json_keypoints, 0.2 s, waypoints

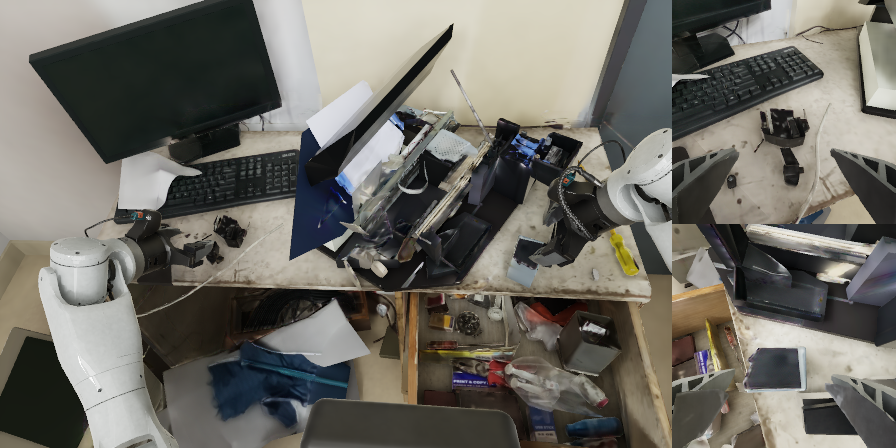R 503 -214 116, 18 46 -87, 93 -37 0, 79. L 496 440 112, 71 -25 -66, -32 -95 0, 78. Camera -2 -9 863, 57 18 -80, 11 -98 -14
{"right": {"points": [481.4, -270.0, 220.2, 457.4, -196.0, 116.4, 549.3, -232.4, 116.2]}, "left": {"points": [410.0, 469.3, 191.0, 479.9, 393.6, 112.4, 511.5, 485.9, 112.2]}}

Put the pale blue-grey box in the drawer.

{"right": {"points": [481.9, -270.7, 220.6, 458.0, -196.8, 116.7, 549.9, -233.2, 116.6]}, "left": {"points": [409.9, 469.4, 190.7, 479.6, 393.1, 112.2, 511.7, 486.5, 112.1]}}
